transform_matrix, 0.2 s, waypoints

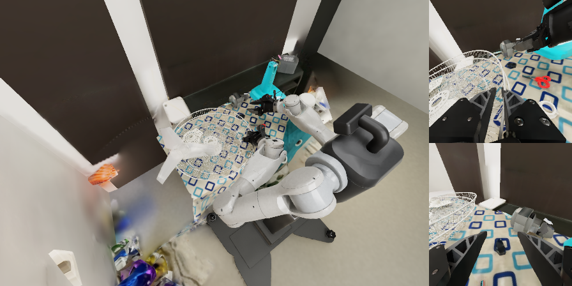R 542 -133 111, 81 41 -43, 45 -89 0, 56. L 403 10 121, 79 -29 -54, -43 -89 -17, 10. Camera 15 542 996, 43 -33 -84, -61 -79 0
right matrix: 0.381 0.455 0.805 0.542 0.197 -0.891 0.410 -0.133 0.903 0.002 -0.429 0.111; gripper: 0.056
left matrix: 0.427 -0.434 0.794 0.403 -0.364 -0.886 -0.288 0.010 0.828 -0.165 -0.536 0.121; gripper: 0.010

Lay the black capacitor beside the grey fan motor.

right matrix: 0.381 0.458 0.803 0.543 0.197 -0.889 0.414 -0.133 0.903 0.001 -0.429 0.111; gripper: 0.057
left matrix: 0.391 -0.436 0.810 0.395 -0.410 -0.871 -0.271 0.001 0.824 -0.226 -0.519 0.094; gripper: 0.000
